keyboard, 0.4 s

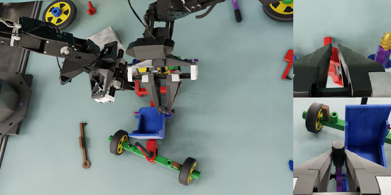R -129 607 224, -8 46 -88, -100 -2 8, 13. L -230 665 315, 38 92 -11, 17 5 98, 6. Camera 707, -25 89 37, 96 27 0

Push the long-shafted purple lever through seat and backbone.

R> a1 f2 s6 i5 x12 L> x1
